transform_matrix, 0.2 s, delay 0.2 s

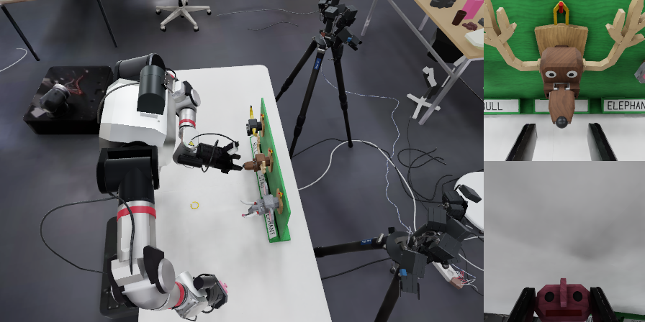R 177 -431 70, 33 21 -92, -47 88 3, 51. L 306 38 212, 86 -1 -51, 0 -100 2, 48. Camera 231 -695 1285, 7 57 -82, 99 -13 0
right matrix: -0.816 -0.471 0.335 0.177 -0.425 0.882 0.205 -0.431 -0.392 0.025 -0.920 0.070; gripper: 0.051
left matrix: 0.511 0.000 0.860 0.306 0.017 -1.000 -0.009 0.038 0.859 0.019 -0.511 0.212; gripper: 0.048

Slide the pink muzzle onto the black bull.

right matrix: -0.971 0.006 0.238 0.155 0.073 0.959 0.274 -0.386 -0.227 0.283 -0.932 0.071; gripper: 0.011
left matrix: 0.510 0.000 0.860 0.306 0.015 -1.000 -0.009 0.038 0.860 0.017 -0.510 0.212; gripper: 0.049
